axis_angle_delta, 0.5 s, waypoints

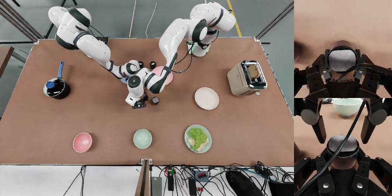R 544 -47 21, 92 15 -37, 16 -99 0, 60. L 546 -47 61, 1 0 -100, 16 -99 0, 67. Camera 822 24 940, -33 -1 -94, 0 100 -1

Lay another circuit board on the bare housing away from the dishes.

right position: 0.0 0.0 0.0; gripper: 4.5
left position: -0.1 0.0 2.7; rotation: -0.36 0.91 -0.21 0.3; gripper: 6.2
